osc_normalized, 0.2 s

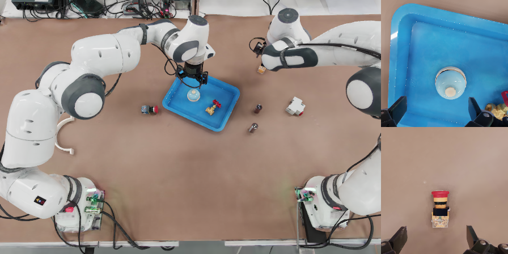R 630 -342 96, 17 -10 -98, -51 -86 0, 83. L 496 35 88, -16 8 -98, -25 -97 -3, 84. Camera -70 35 1045, 35 0 -94, 0 -100 0

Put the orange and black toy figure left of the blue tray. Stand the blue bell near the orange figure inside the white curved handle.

[0.001, -0.001, -0.002, 0.002, -0.001, 0.004, -1.00, 0.000, 0.001, 0.004, -0.001, 0.005, -0.003, -1.00]
